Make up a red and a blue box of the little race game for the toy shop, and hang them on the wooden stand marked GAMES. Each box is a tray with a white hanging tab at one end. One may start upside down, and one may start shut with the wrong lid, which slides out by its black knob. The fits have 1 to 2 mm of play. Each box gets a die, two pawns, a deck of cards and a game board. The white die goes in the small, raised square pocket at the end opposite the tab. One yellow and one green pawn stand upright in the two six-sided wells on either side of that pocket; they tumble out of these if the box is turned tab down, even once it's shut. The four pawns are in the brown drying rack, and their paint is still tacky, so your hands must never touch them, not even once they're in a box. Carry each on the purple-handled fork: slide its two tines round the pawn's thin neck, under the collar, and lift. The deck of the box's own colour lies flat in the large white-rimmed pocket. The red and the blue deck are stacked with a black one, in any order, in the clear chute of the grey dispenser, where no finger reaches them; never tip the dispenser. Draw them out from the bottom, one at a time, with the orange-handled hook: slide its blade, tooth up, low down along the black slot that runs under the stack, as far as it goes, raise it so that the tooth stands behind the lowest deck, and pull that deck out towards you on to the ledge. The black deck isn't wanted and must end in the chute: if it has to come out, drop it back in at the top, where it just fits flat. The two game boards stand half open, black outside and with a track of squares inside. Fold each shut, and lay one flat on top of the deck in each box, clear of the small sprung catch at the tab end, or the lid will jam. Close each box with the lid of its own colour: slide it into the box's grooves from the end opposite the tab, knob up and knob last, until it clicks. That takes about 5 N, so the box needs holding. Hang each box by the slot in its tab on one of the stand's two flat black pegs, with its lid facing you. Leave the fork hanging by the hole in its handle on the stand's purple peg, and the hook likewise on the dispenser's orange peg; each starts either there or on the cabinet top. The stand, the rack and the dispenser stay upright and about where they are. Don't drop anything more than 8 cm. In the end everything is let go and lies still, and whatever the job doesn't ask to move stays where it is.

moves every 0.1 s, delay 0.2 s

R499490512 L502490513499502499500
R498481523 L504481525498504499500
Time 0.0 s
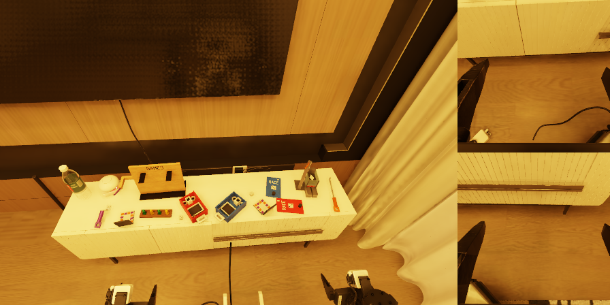C545 R590701300495549587600500506102 L428701294498548588600505500101

R498474542497500500500 L509476545497507498500
R498474555495499500500 L513476557497508497500
R498488565494500500500 L518494553495507498500
R499502542495500500500 L520507533496505499500
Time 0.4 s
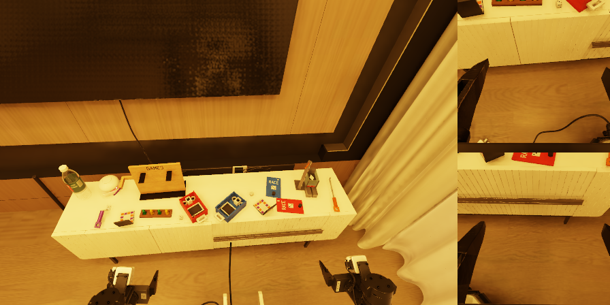C545 R588692310494548588600501507102 L430694306504549587600503494101

R494511542493498501500 L539521532495510497500
R495522550494498500500 L548526542496512498500
R495532562496498499500 L546531548495510501500
R496548560493499499500 L546532547496510501500
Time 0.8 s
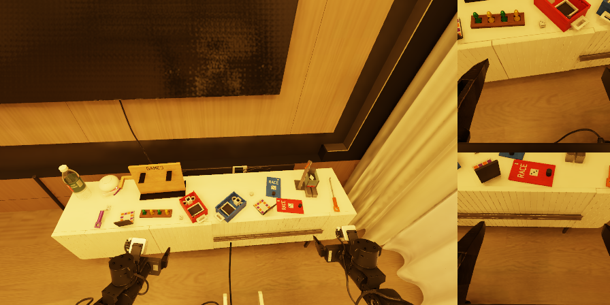C545 R588689329495550587600500506102 L438694323511550586599500487101

R496553561492499500500 L545530548497510500500
R495550561493499500500 L543529547497509500500
R496548558493499499500 L541527546497508501500
R496542547494498499500 L535523539498507501500
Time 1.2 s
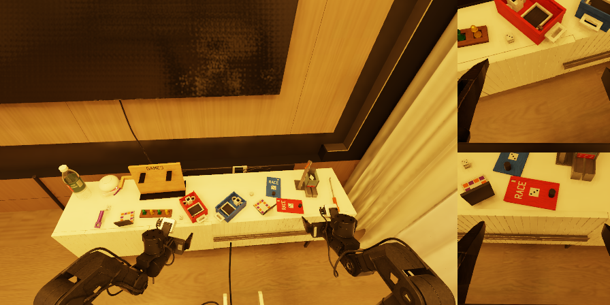C545 R586700352495552585600500506102 L455706342522554581597500474101

R496535538495499500500 L530520532498506501500
R497527527496499500500 L522516523498504501500
R498519521 L517511518499503500500
R498511510 L510506509
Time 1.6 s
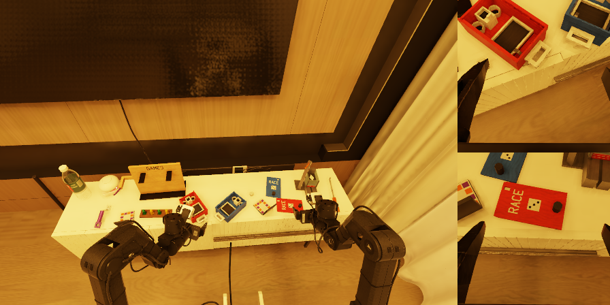C545 R584713370495557582600499507102 L467714357528557577594500466101

R499505503 L504502503
L502501499
hold
hold
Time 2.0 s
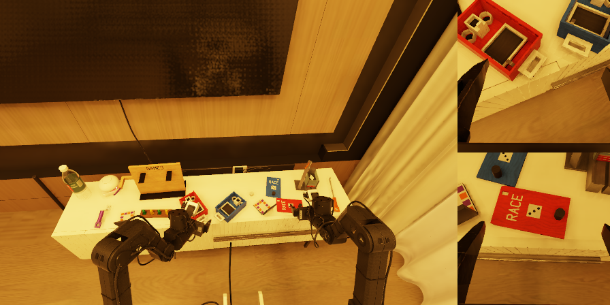C545 R584716374494557582600499507102 L469716360529557577594500465101

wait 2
R486500507498497500460 L512508507498506502500
R473500514496494499460 L524515514495512504500
R455503525495489499460 L539524525492518505500
R444508532494486500462 L548528531492521505500
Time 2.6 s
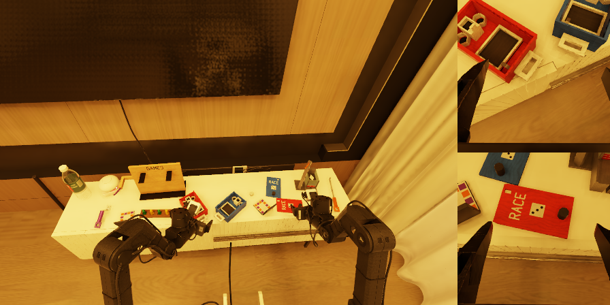C545 R581716375493559580599499510079 L473717362533559574591501459101

R438517534493484500474 L546525532493519503500
R437524534493483500489 L540523527494516502500
R440529531493484499500 L528515521496511502500
R444532529493486499500 L521510516497508501500
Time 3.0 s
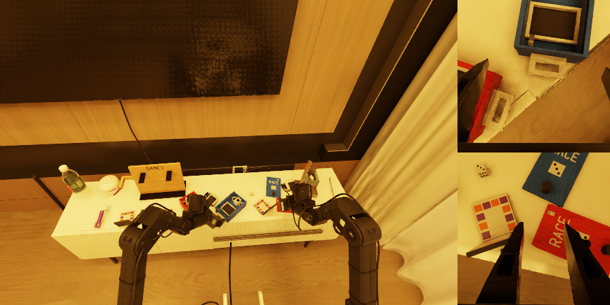C545 R561719386480565573596498528032 L489728372547569555576500435101

R453529524494488499500 L511505508498504500500
R460526520495489499500 L504501504
R471521514496492499500
R478516510497495500500
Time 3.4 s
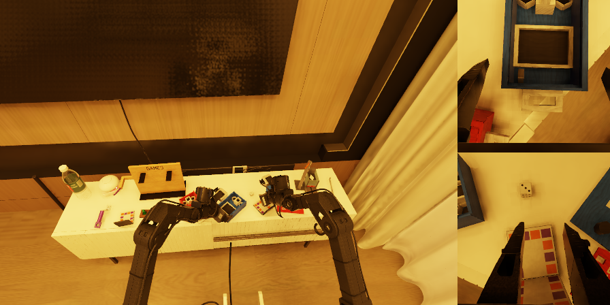C545 R542728396469571563589499545031 L496731378551571548570499428101

R488510505498497500500
R494505502
R498502500
hold
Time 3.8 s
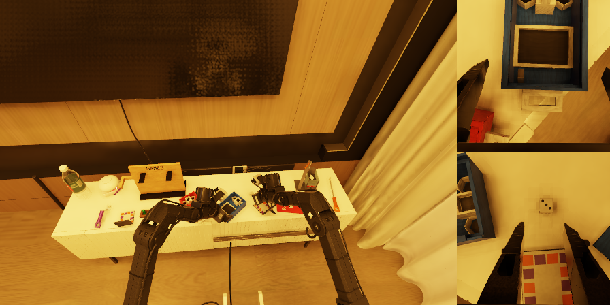C545 R535733400465573559586500551031 L496731378551571548570499428101

hold
R497508508 L506508506
R495516517 L511516512500499501500
R495521518 L513520512
R496523513 L511518509
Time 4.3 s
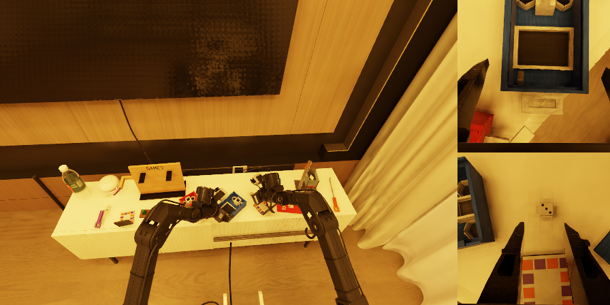C545 R534733402465573559586500551031 L497732379551571548570499428101

R496520509 L509513508
R495516508 L507510509
R497510505 L504506505
R500506502 L501503503
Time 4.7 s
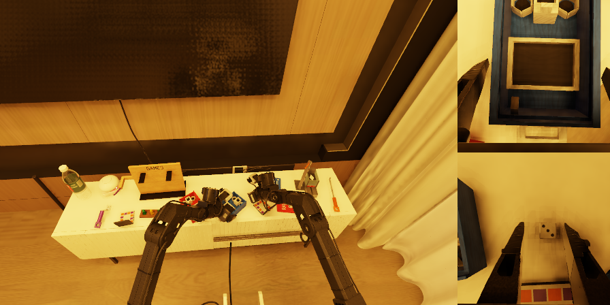C545 R531739407464573558586500552031 L501739382551572548570499428101

R501503500500500499469 L500501501500500500467
R501500501500500499469 L500500501500499500467
R501499501500501500483 L499501501500499500479
R501500501500501500487 L499501501500500500485
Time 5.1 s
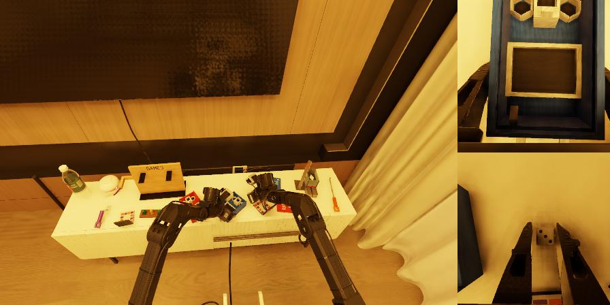C545 R531741407464573558585500552017 L502740383551572548570499428086

R501500500500500500487 L499501500500500500485
R501500500500500500487 L499501500500500500485
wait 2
R500488501 L502490500501502500490
R500477501501501500490 L503480499501504499490
R511474497 L507485493501508499490
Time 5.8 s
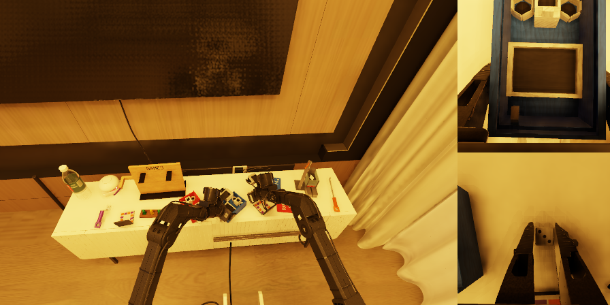C545 R531741407465573558585500552015 L502740383550572548570499428084

R522471494 L513490491503512498490
R528475491 L508502495502508499490
R532478492 L501510500
R525482494 L499510502
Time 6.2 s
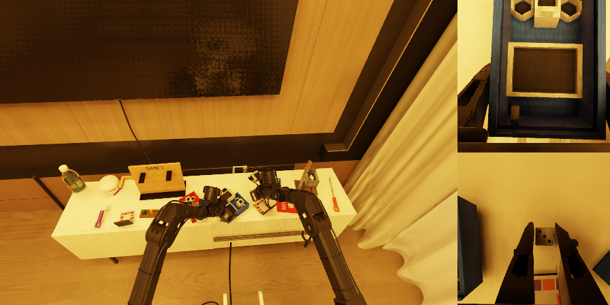C545 R535734406464573558586500552015 L504737380555572543561499421084

R518485495 L499507502
R509491497 L499503502
R505496499 L499502501
R502499500 L499502501
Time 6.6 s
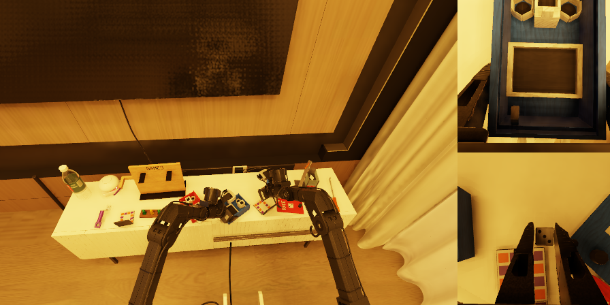C545 R543729404465573559586500551015 L505739380557571543560500420084

L499502501
L498503500
L498503500
L499502501
L499502500
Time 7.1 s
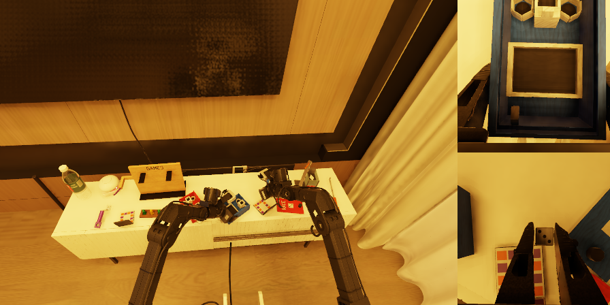C545 R543728404465573559586500551015 L505739381557570543560500420084

L499503500
L499502500
L499502500
L499502500500499500518
L499502500500499500518
L499501499499500501513
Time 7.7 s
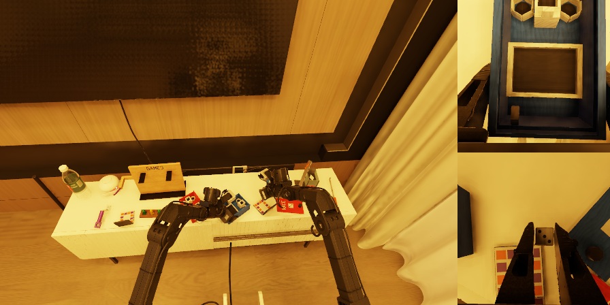C545 R544728404465573559586500551015 L505740381557570543560500420085

L502494500
L502494500
L502494502
L501496501
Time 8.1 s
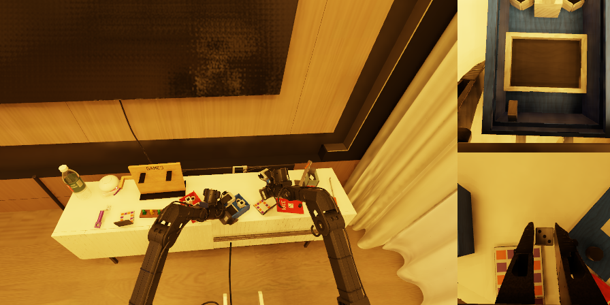C545 R544728404465573559586500551015 L504742380556572542560499420100

L502481500
L503464500501499499500
L493455500502495499500
L482457498502491499500
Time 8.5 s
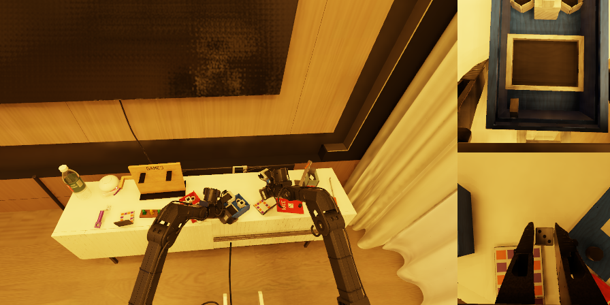C545 R544728404465573559586500551015 L504739380555572541560499420100

L454476490501480501500
L433492485501470502500
L422507479500467502460
L424512478501468500460
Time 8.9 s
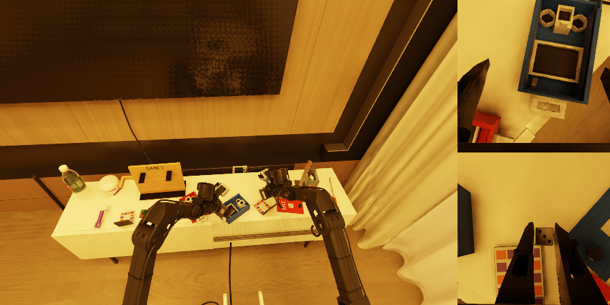C545 R544728404465573559586500551015 L494723379546569556576502435100

L428517478503469499460
L430521479504470499463
L440522481503475499475
L449522483502479499489
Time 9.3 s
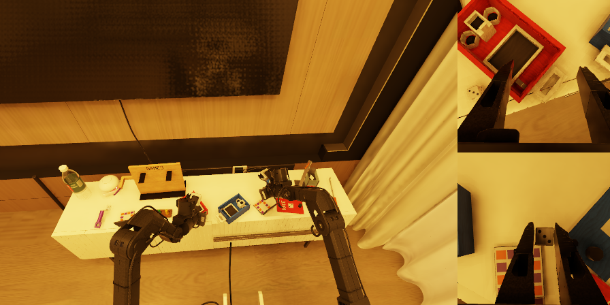C545 R544728404465573559586500551015 L465727372517566574597501476048

L464517487502485500500
L473514490501489500500
L486508495501494500500
L494504498
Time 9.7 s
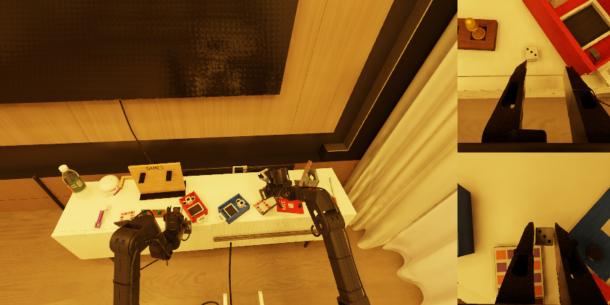C545 R544728404465573559586500551015 L448733366498562579600500503030

L499502499
hold
hold
hold
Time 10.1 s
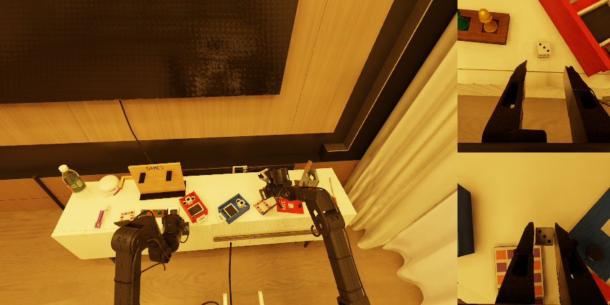C545 R544728404465573559586500551015 L445734366495561579600500507030

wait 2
R484500493500498500490 L501509509499496500500
R469500486 L503516519499493499500
R449497476498495500490 L503517521500494499500
R435493469497493501490 L501513518500496500500
R432490469498493502490 L499510515
R433490470500493502490 L500509514
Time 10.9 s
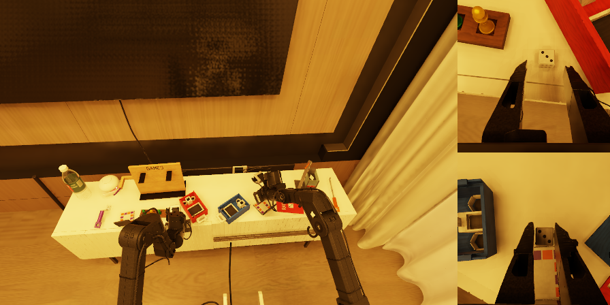C545 R533728398465574557585499553015 L445740371489562577599500514030

R443496474500494501490 L499505508
R451500478500495501490 L499502503
R467510485
R479516489 L500499502
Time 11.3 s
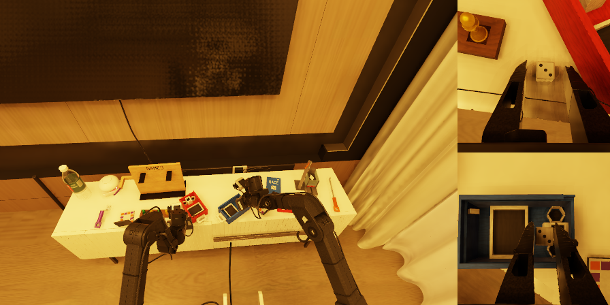C545 R512725387460574554581500559015 L445743374487562577599501516030

R490513493
R495508496
R498503498
hold
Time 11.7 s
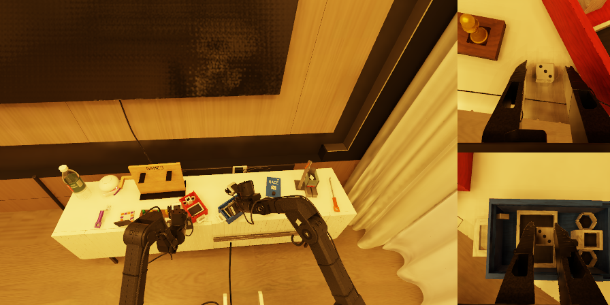C545 R505728384458573554579500561015 L445742375487562577599500516030

hold
R499511500 L500499500501501500470
R500521501499499500490 L500498501501501500470
R501527499 L499499500500500500483
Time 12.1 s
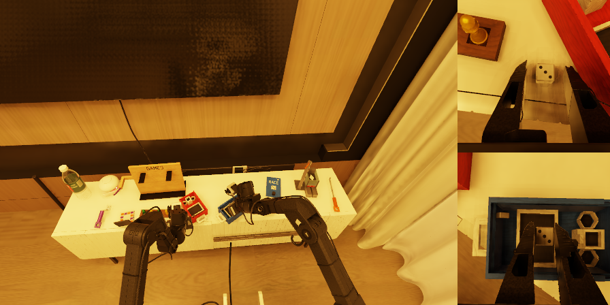C545 R505728384459573554580500560015 L445742375488562577599500516024

R503528498 L500499500500500500486
R503521499 L500486500500499500486
R502515499 L500472500500499500486
R501508499 L503455509497489500490
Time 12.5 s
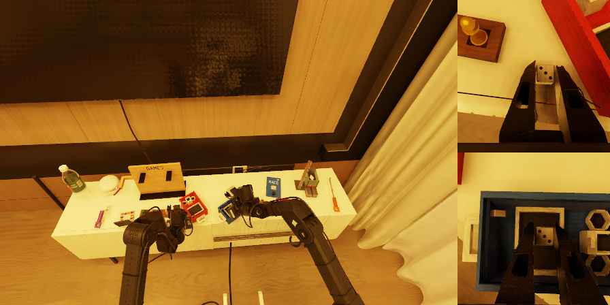C545 R505736384458573553579501561015 L445742375488563577599500515015

R501504500 L507446518492481500490
R500502500500500500514 L516457540492480501490
R500502500500500500513 L517472557493478504490
R500501500500500500510 L517497555494480506490
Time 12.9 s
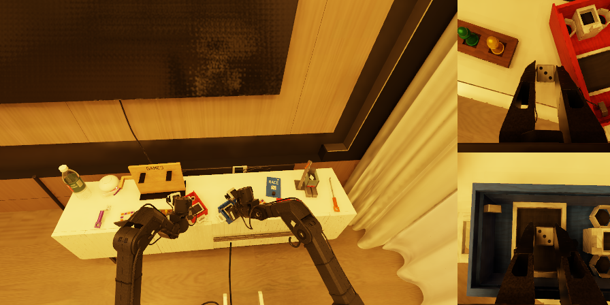C545 R505738384458574553579501561016 L445729378475568568595503532015

L516513550494480507490
L515519536497486505490
L515523523499490504490
L512517511500496502490
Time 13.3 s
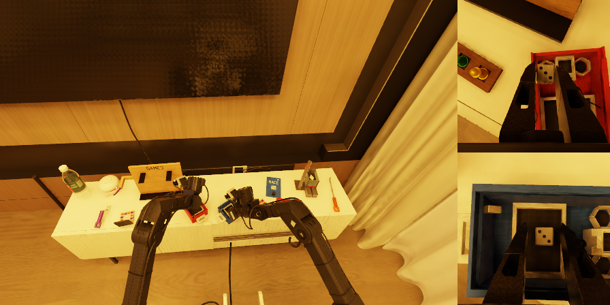C545 R505738384458573553579501561027 L447727393459571557586509550015

L507508503
L502498501
L501496501
L501497501
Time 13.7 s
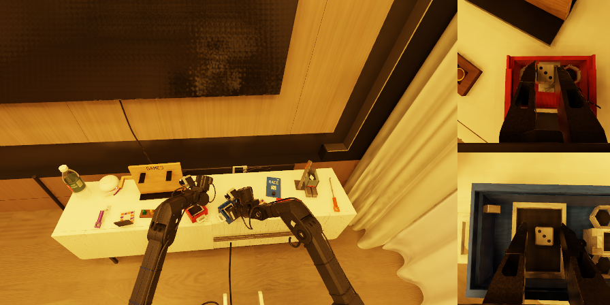C545 R505739384458574553579501561027 L450733397453571553582512555015

hold
hold
hold
hold
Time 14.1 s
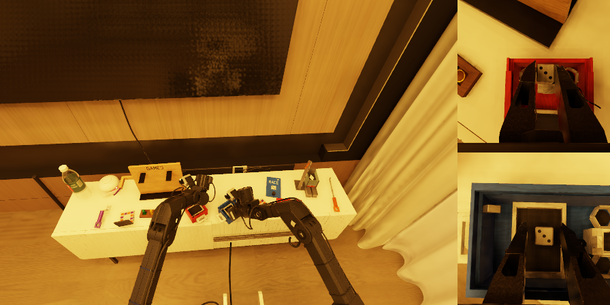C545 R505739384458574553579501561027 L450732397454570554582512556015

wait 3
R501484500 L500505498
R501467501501501500500 L500509496499501500490
R512459501501503500500 L499511496
R522455504501505501500 L498511497
R544463502500509501500 L498509499
R562474500499512500500 L498508499
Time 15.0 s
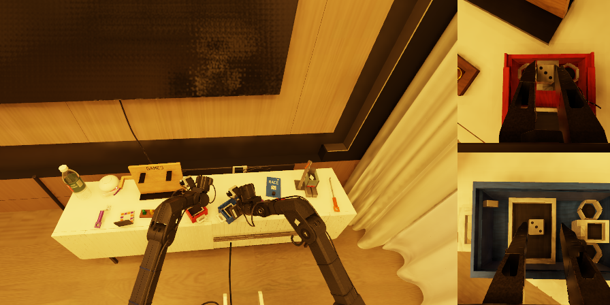C545 R508732384460575552580501560027 L451734397454570554583512555015

R576481500498515499514 L498506502
R578479501499516499514 L498504503
R577479500500516499508 L499504504
R578481499500517499500 L499502504
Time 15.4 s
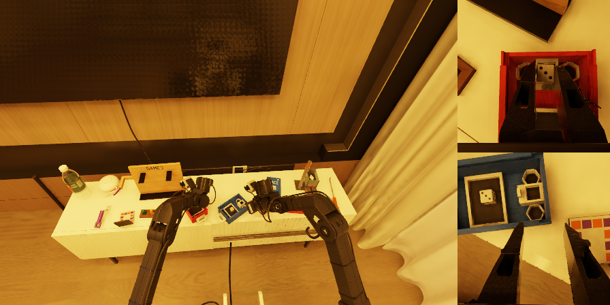C545 R530725383469578555588502547036 L451736397454570554583512555015

R578486499499517499500 L497502502503499500490
R578489499500517499500 L496502500505499500490
R579495499500516499500 L496503497507499500490
R579499499500516498500 L496504496507499499490
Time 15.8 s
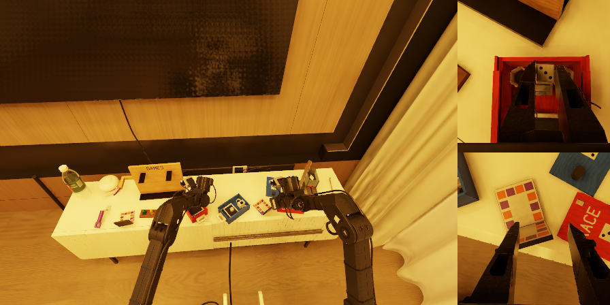C545 R559720384482579558596502527040 L452736398455569557583509555015

R580505499500516498500 L497505495507499499490
R578510499500515499500 L497505496507499499490
R579513500500514499500 L497504497504500499490
R579514502501513498500 L498504497
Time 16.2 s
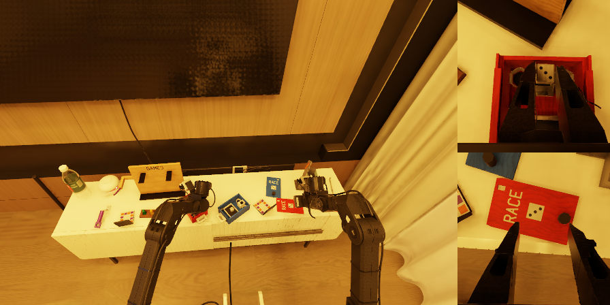C545 R587721384493579561600502509040 L451736398455563564582501557015

R577518501500512498500 L498502498
R574520501500512499500 L498501499
R564519502501510499500 L498501499
R555518502500508499500 L498501500
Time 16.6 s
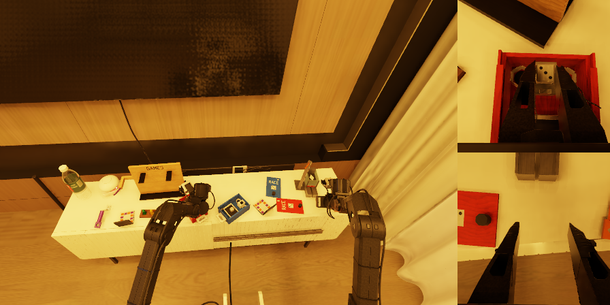C545 R615726385503579561600501493040 L451736397455561565582500557015

R539514501500505499500 L498501500
R530510502500504499500
R515506501
R506502502
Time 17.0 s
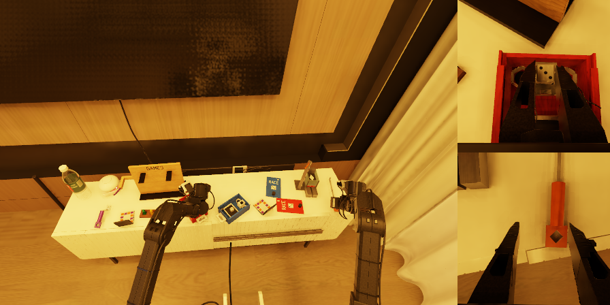C545 R633731386509579561599500484040 L451737397456562565582500557015

hold
R500498502
R500499502
R500499502
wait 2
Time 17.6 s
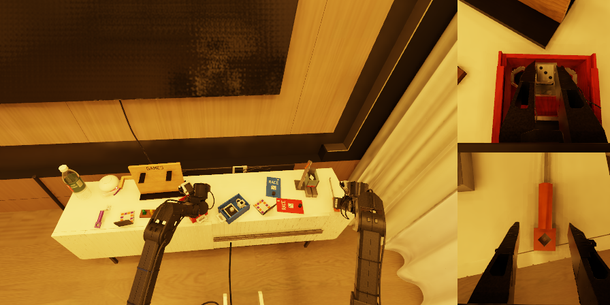C545 R636732387511579561599500483040 L450737397455562565582500557015

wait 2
R503510507 L500501500500500500514
R506520514 L501501500500500500509
R506524513 L502485500500500500506
R504525509 L504469501
